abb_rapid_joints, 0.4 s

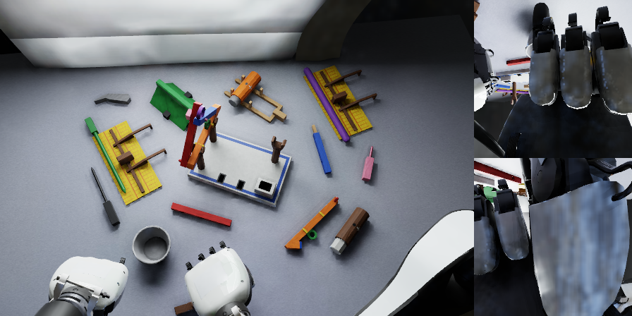R joints -45 -110 39 -109 -90 33, 218 72 13, -3 24 -97, -96 -26 -4, 10, tips 24 90 77, 27 57 83, 23 74 8, 40 72 -2, 58 70 -13. L joints 60 -24 14 89 33 -54, 174 236 87, -40 -37 -84, 89 7 -45, 98, tips 30 -136 69, 32 -13 82, 15 -76 6, 30 -74 -6, 46 -72 -18. Camera 166 40 744, 40 -2 -92, -6 -100 0
T_ROB_R: MoveAbsJ [-45.3,-109.9,39.1,-108.7,-89.7,33.3], vmax, fine, tool0;
T_ROB_R: g_MoveTo 9.9;
T_ROB_R: Set_thumb [23.9,89.6,77.5];
T_ROB_R: Set_index [27.3,57.1,83.4];
T_ROB_R: Set_middle [23.1,74.4,8.0];
T_ROB_R: Set_ring [40.5,72.0,-2.4];
T_ROB_R: Set_little [57.7,69.6,-13.0];
T_ROB_L: MoveAbsJ [59.7,-24.4,14.0,89.2,32.6,-54.3], vmax, fine, tool0;
T_ROB_L: g_MoveTo 98.0;
T_ROB_L: Set_thumb [30.0,-136.0,69.2];
T_ROB_L: Set_index [32.4,-12.8,81.6];
T_ROB_L: Set_middle [14.9,-75.9,5.7];
T_ROB_L: Set_ring [30.1,-74.2,-5.6];
T_ROB_L: Set_little [45.5,-72.4,-17.9];

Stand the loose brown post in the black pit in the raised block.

T_ROB_R: MoveAbsJ [-39.8,-108.1,35.7,-101.7,-90.4,31.0], vmax, fine, tool0;
T_ROB_R: g_MoveTo 0.0;
T_ROB_R: Set_thumb [23.9,89.8,77.5];
